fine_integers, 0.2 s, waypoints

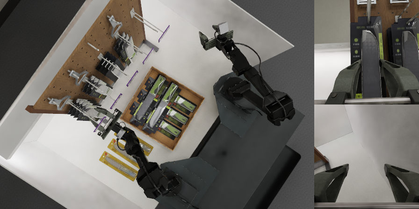R 288 -433 272, 75 -35 -56, -48 -87 -9, 68. L 484 205 364, 88 -2 48, -1 -100 -2, 38. Camera 251 54 1436, 3 -4 -100, -82 -57 0
28772,-43339,27230,25486,-7163,13859,6845,48409,20467,36373,-15949,330,-26994,3766

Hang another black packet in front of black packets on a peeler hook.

28774,-43328,27221,25487,-7176,13876,6860,48610,20492,36544,-15915,283,-27133,0
